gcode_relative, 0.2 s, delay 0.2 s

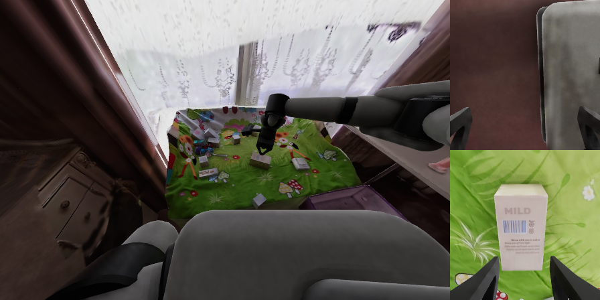R 477 -119 104, 1 0 -100, 93 -37 1, 42. L 90 291 -298, 21 -1 -98, -6 -100 0, 90. Base. Camera 63 59 535, 69 0 -72, 0 -100 0

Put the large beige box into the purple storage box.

T1 G91 G1 X-1.8 Y0.5 Z-4.0 A0.2 B0.5 C0.0 S78.4
T2 G91 G1 X0.0 Y0.0 Z0.0 A0.0 B0.0 C0.0 S89.3
